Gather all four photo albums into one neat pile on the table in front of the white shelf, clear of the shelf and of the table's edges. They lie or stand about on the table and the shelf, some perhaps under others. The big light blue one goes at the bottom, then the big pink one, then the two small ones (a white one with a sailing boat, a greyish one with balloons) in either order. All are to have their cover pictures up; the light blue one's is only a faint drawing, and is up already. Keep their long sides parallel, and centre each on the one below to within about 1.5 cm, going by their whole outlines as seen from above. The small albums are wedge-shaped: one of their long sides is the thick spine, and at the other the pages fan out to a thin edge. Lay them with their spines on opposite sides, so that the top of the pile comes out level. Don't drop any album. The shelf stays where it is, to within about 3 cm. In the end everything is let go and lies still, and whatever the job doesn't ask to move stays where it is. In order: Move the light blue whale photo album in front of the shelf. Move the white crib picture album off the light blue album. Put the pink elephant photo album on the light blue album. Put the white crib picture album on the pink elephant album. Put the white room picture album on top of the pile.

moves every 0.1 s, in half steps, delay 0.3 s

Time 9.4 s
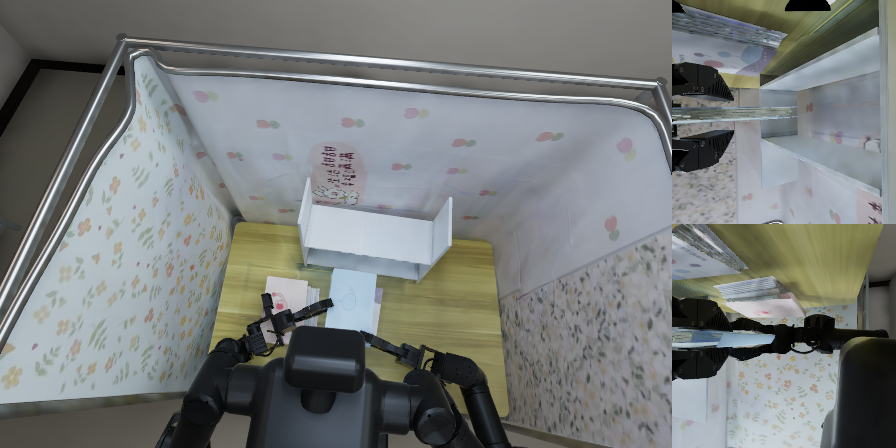C566 R529787280408500538500400500017e609751193 L510787305592499538499400500036e415774207

L513502509
L513502509
L511502505e495504513
L504502503500500500464e491502509
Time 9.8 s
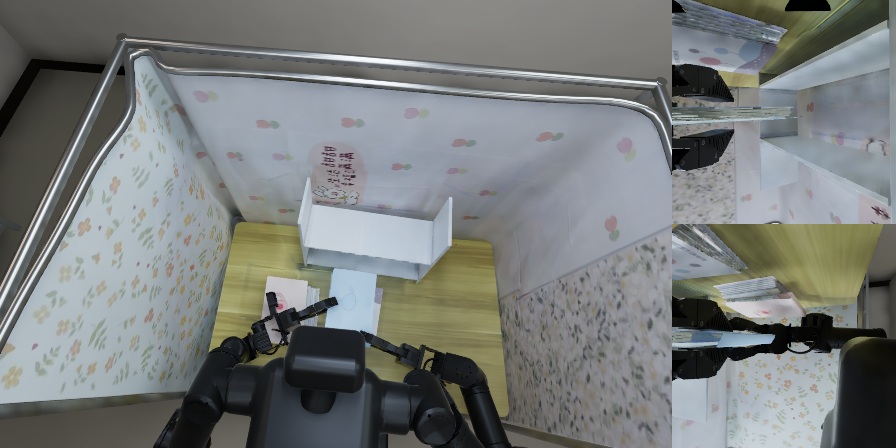C566 R529787280408500538500400500017e609751193 L513787306593499538499400500036e415775209

L502502500500502500464
L500500502500500500475
L500502500500500500481
L500502500500500500481
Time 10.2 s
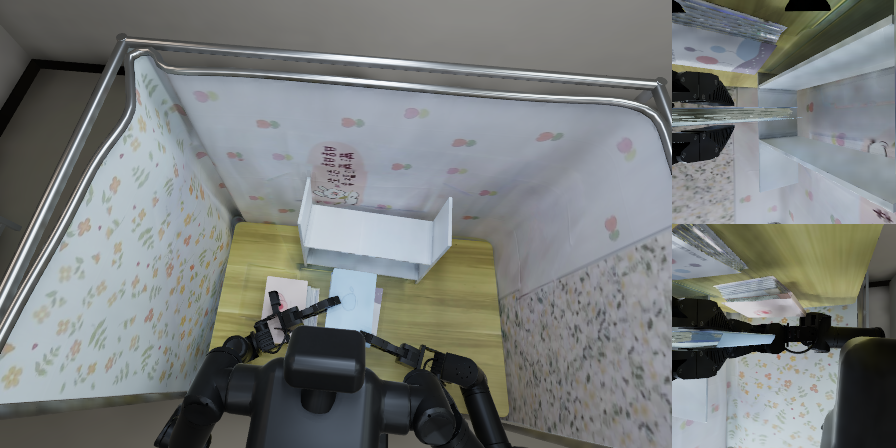C566 R529787280408500538500400500017e609751193 L514787307593499538499400500019e414776210

L500502500500500500481
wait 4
R500500500500500500526
R500500500500500500526
R500500500500500500522
R500506500500500498509 L500496500
R500506500 L500494500
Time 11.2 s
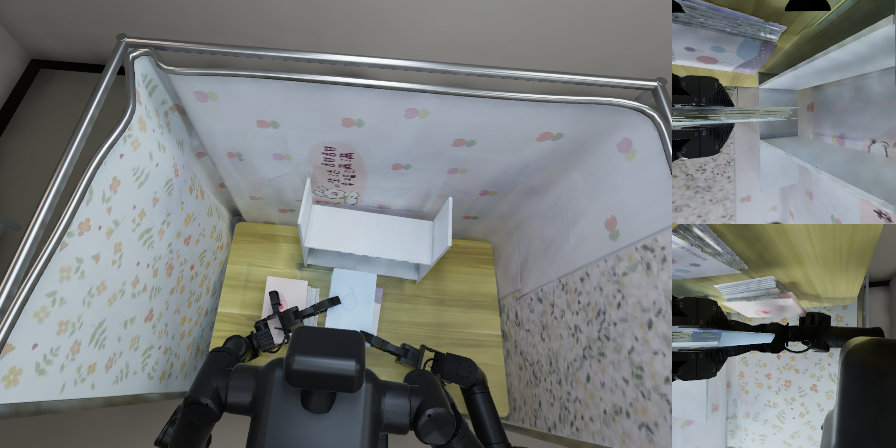C566 R529786280408499538501400500033e609751193 L514788307593500538500400500019e414776210

R500504500 L500496500
R502504500
R502504500
R529506490
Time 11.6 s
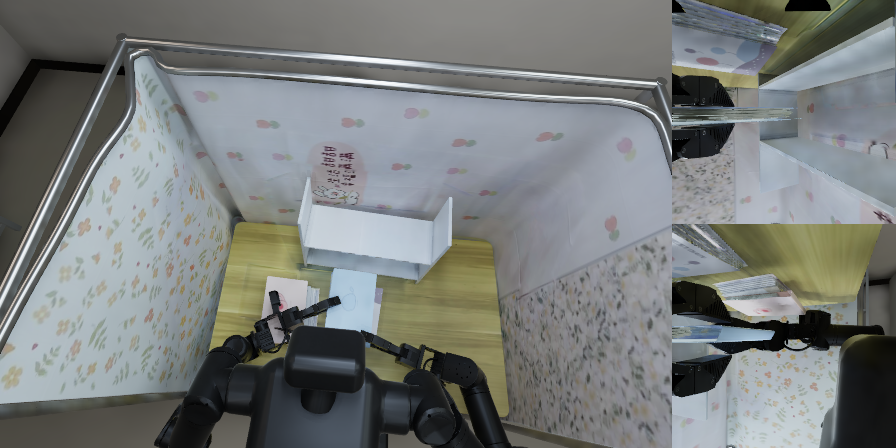C566 R529786280408499538501400500041e609750192 L514788307593500538500400500019e414776210

R558506479
R558512479
R556524493500494496500
R561536505503488496500
R548532510503492494500
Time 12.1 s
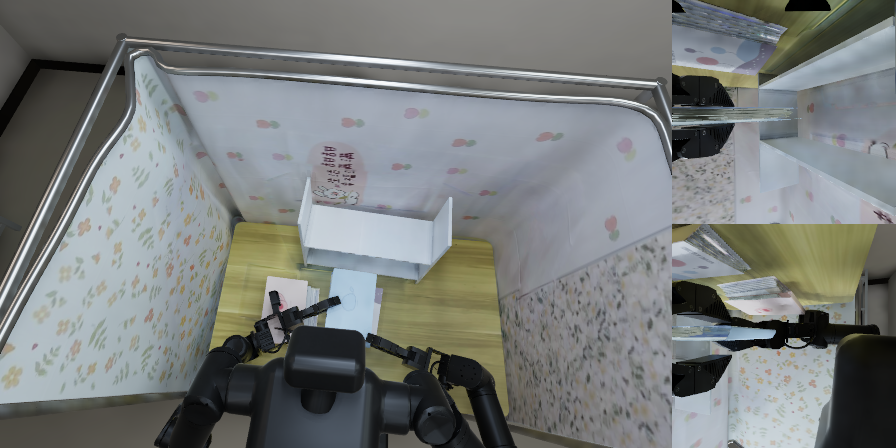C566 R537786277407499538501400499042e611748193 L514788307593499538499400500019e414776210

R535536524501490492500
R534546534501486490500
R539548544503486488500
R534544550498492482500
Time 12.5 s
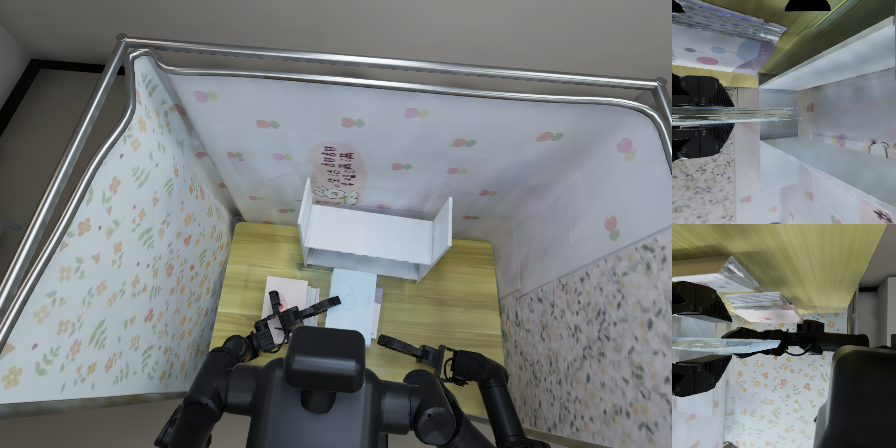C566 R546792279405501531499400498042e617747201 L514787307593499538499400500019e414776210

R528538553493496479500
R522528548496498480500
R516518532497498488500
R511514527494498485500
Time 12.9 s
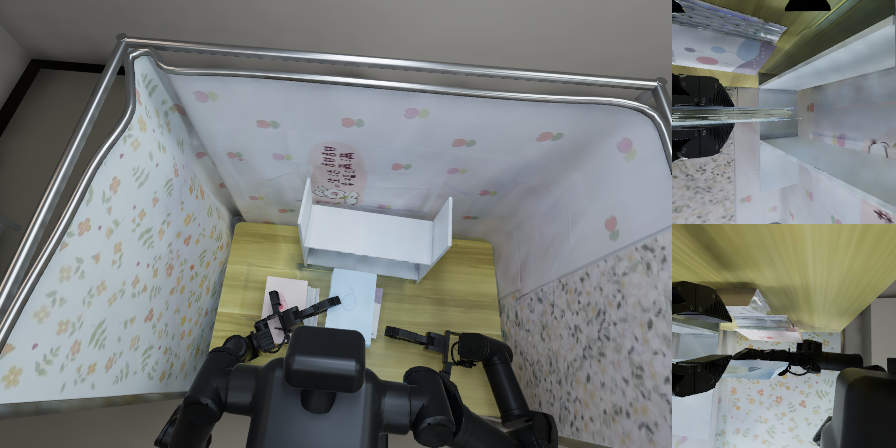C566 R553801288404512524488401500042e622748214 L514787307593499538499400500019e414776210

R511516527493500477500
R511510525495500478500
R508504515498500486500
R506504513496498482500e516474518
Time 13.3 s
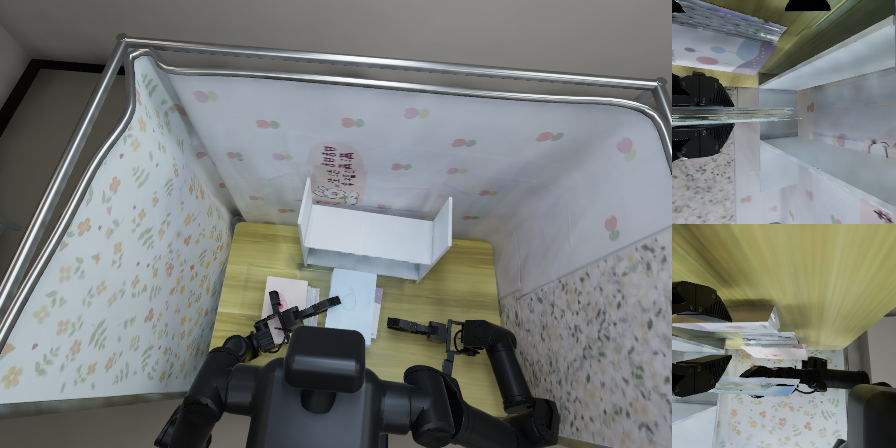C566 R555805294406525522475403504042e624747220 L514787307593499538499400500019e414776210

R504506514493498477500e521466522
R506506513495496476500
R503504512495498478500
R503504512495498478500
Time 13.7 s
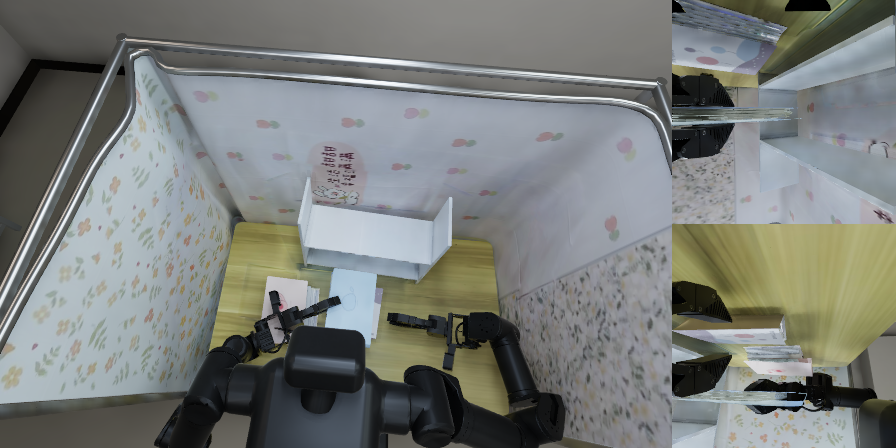C566 R556806297410539520462408507042e627744223 L514787307593499538499400500019e414776210

R505504511493498479500
R505504509496498484500
R503502506499498492500
hold
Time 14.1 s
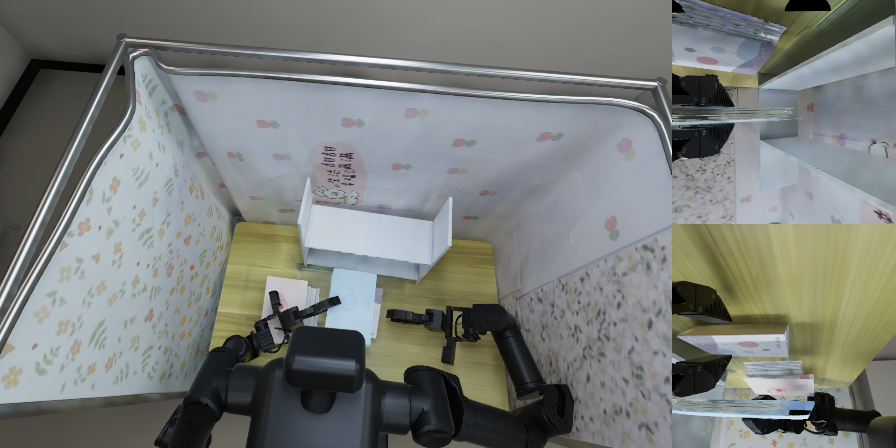C566 R557806299417553517448415511042e630739227 L514787307593499538499400500019e414776210

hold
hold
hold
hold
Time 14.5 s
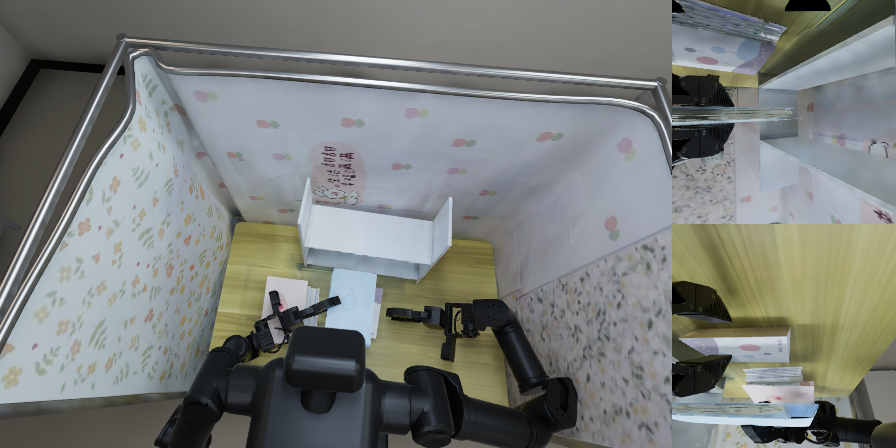C566 R557806300418555516446417511042e630737229 L514787307593499538499400500019e414776210

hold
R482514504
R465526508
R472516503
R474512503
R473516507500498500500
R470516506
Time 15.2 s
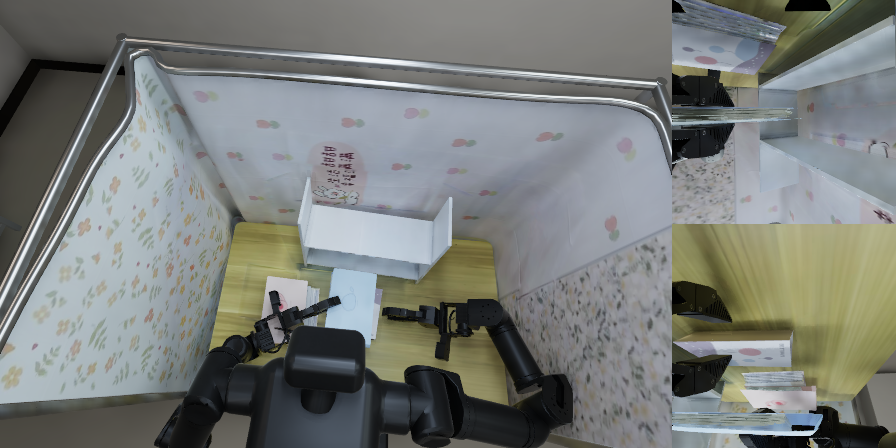C566 R553810301419556516445417511042e630739230 L514787307593499538499400500019e414776210

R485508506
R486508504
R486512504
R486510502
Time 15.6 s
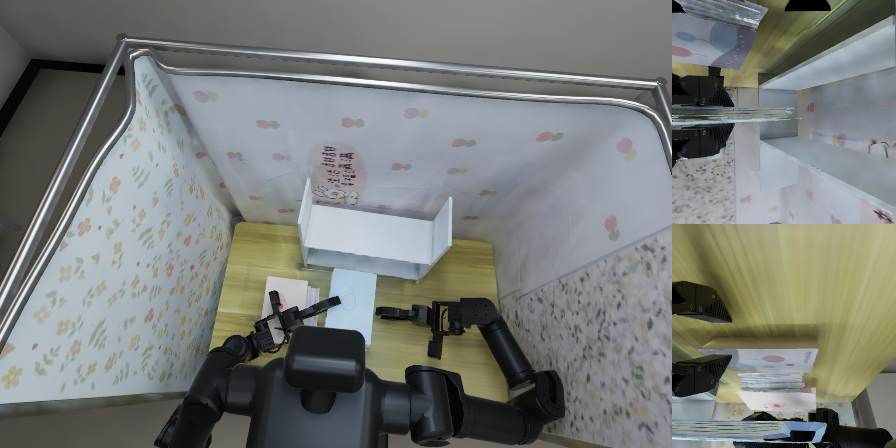C566 R548813302418556515445417510042e628743232 L514787307593499538499400500019e414776210

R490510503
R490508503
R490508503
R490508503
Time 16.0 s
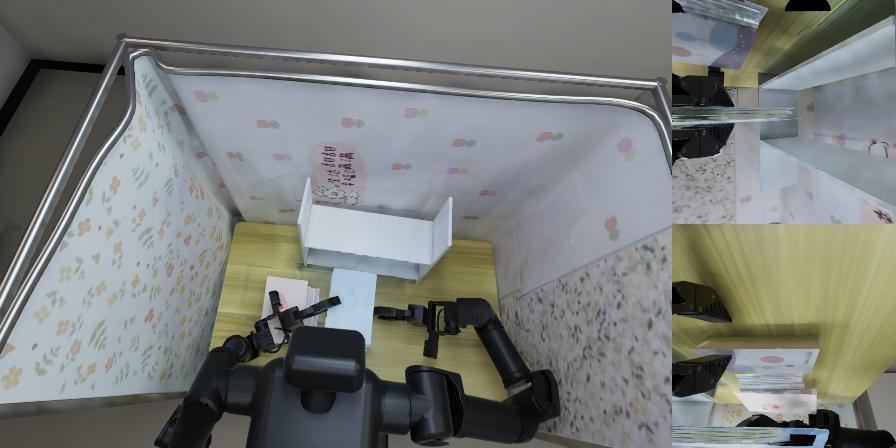C566 R545814302418556515445417510042e627745232 L514787307593499538499400500019e414776210

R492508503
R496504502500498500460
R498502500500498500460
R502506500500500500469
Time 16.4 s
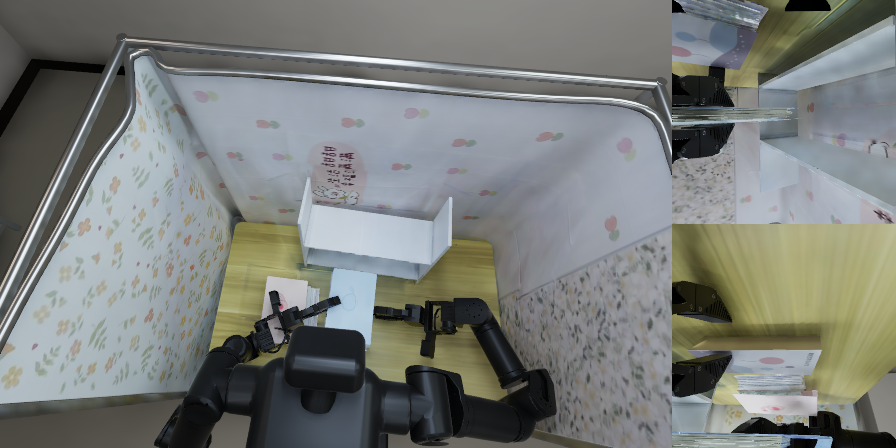C566 R544816302418556515445417510042e626747233 L514787307593499538499400500019e414776210

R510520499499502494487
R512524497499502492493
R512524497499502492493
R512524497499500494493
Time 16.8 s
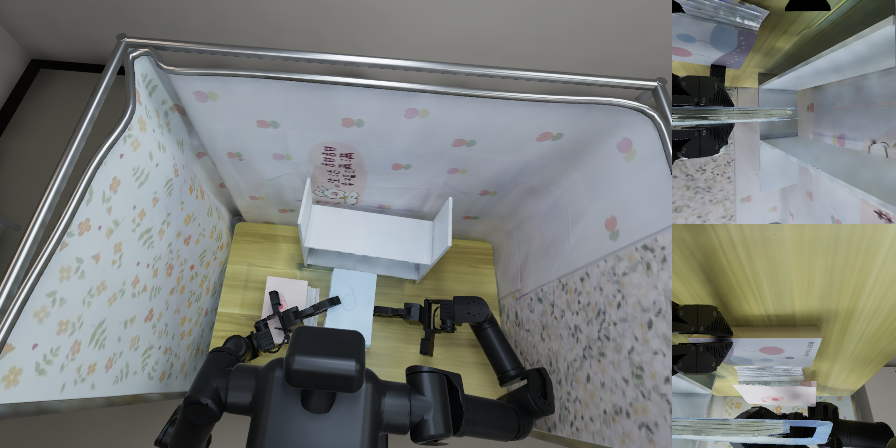C566 R542813303416553514448415509008e626748233 L514787307593499538499400500019e414776210

R512524497499500494494
R512524497499500492494
R512524497497500492494
R512524497497502492494
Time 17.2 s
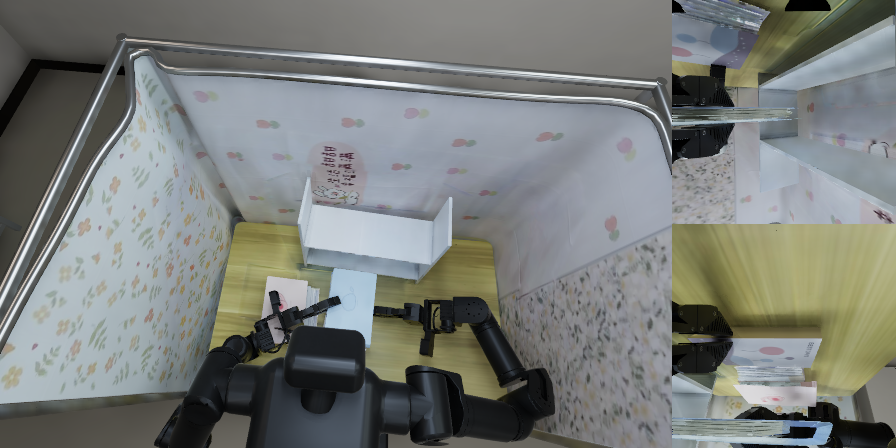C566 R542813303416552515448415509008e626748233 L514787307593499538499400500019e414776210

R512524497499502494494
R512524497499500494494
R512524497499500492494
R512524497499500492494
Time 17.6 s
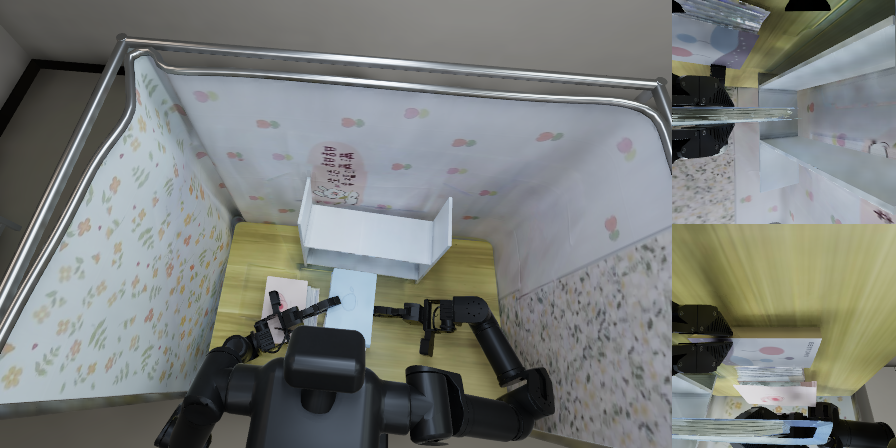C566 R542813303416552515448415509008e626748233 L514787307593499538499400500019e414776210

R512524497499502492494
R512524497499502492494
R512524497497500492494
R512524497497500492494
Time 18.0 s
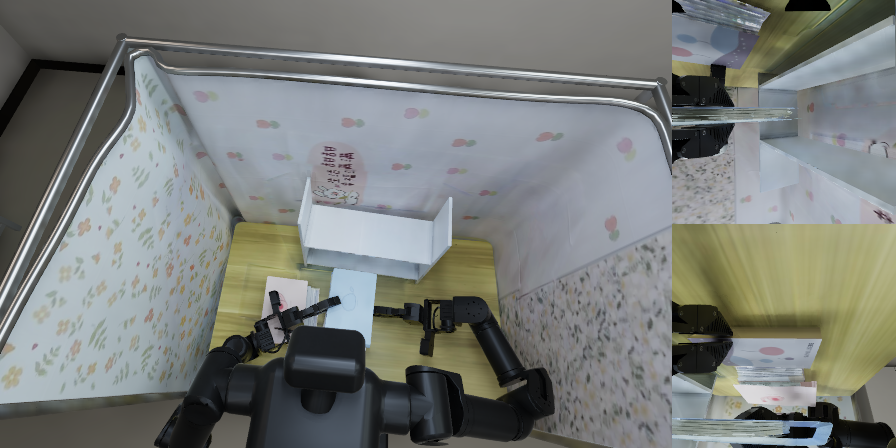C566 R542813303416552515448415509008e626748233 L514787307593499538499400500019e414776210

R512524497499502494494
R514524496499502494494
R512524497499500492494
R512524497497500492494
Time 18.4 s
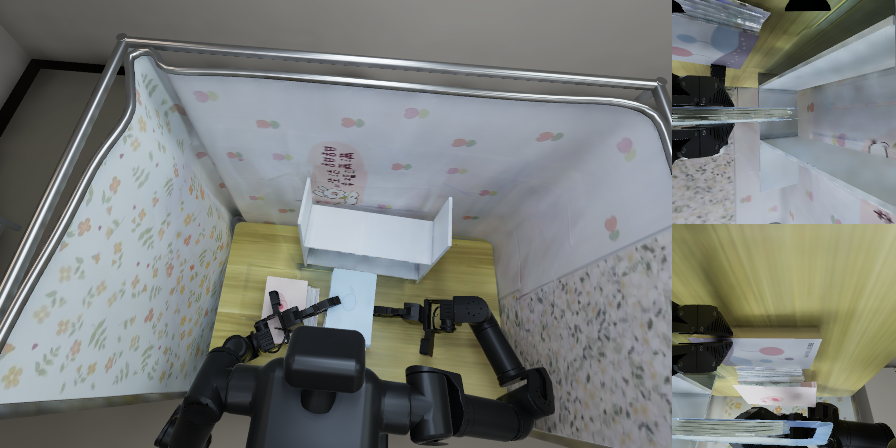C566 R542813303416553515448415509008e626748233 L514787307593499538499400500019e414776210

R512524497497500492494
R512524497499502494494
R512524497499502494494
R512524497499500492494
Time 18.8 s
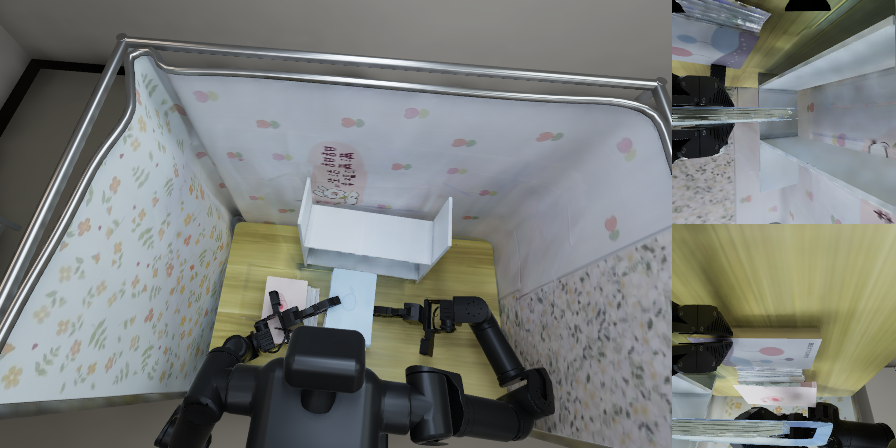C566 R542813303416553514448415509008e626748233 L514787307593499538499400500019e414776210

R512524497499500492494
R512524497499500492494
R512524497497500492494
R508514497497500492514
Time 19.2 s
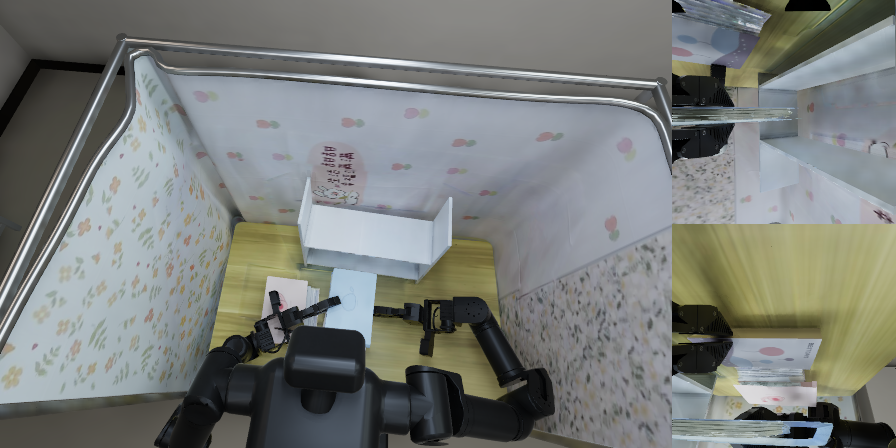C566 R542813303416553515448415509008e626748233 L514787307593499538499400500019e414776210

R504506500499502494506
R502502500500502496533
R500496500500500498528
R490500487500500498521
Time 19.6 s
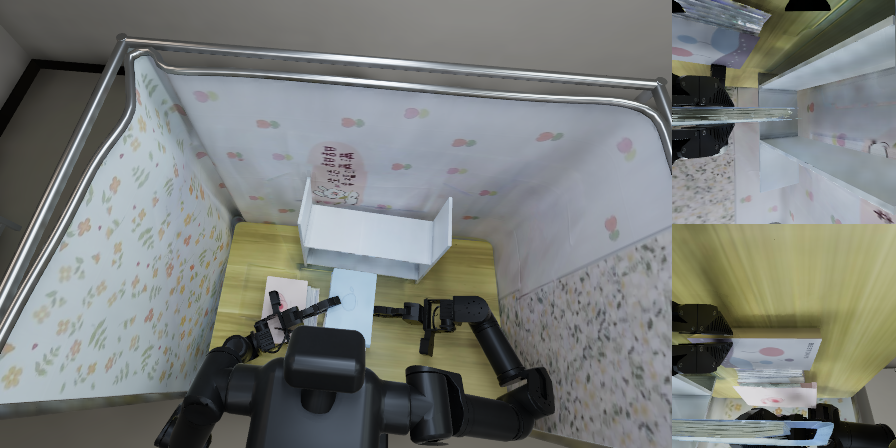C566 R542813303418555514446416509014e626747233 L514787307593499538499400500019e414776210

R481504474500502500508
R480506464
R484508468
R489506475
